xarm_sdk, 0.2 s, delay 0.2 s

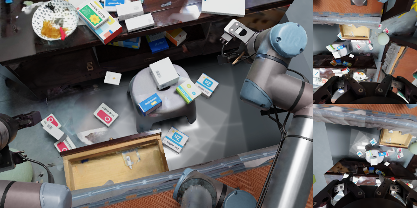R 449 -348 814, 39 4 -92, -8 100 1, 88. L 378 308 887, 47 1 -88, 0 100 1, 88. Camera 67 2 1695, 31 -8 -95, -24 -97 0
right.set_servo_cartesian([449.3, -347.6, 813.6, 179.4, 22.8, -175.7])
right.set_gripper_position(850)
left.set_servo_cartesian([377.7, 307.9, 886.6, 179.6, 27.8, -179.9])
left.set_gripper_position(850)

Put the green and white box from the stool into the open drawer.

right.set_servo_cartesian([531.1, -361.2, 662.7, 179.1, 13.7, -170.0])
